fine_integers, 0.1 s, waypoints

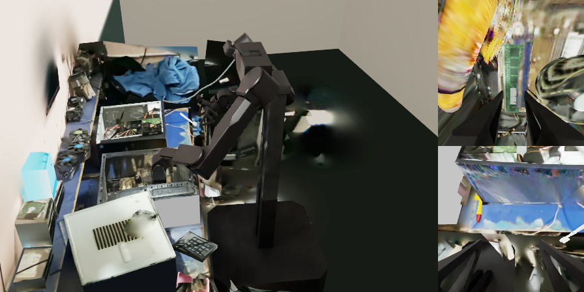R 326 -254 164, 70 4 -71, 5 -100 0, 99. L 545 175 36, 5 0 -100, 5 -100 0, 39. Base. Camera 418 1689 1324, -8 -82 -56, -100 10 0
32577,-25357,16374,-28862,-651,-11821,9894,54521,17476,3629,-31368,-863,-857,3872,0,0,0

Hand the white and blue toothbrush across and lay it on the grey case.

32614,-25629,16405,-28864,-649,-11816,9894,54136,17844,3669,-31206,-1225,-568,3855,0,0,3
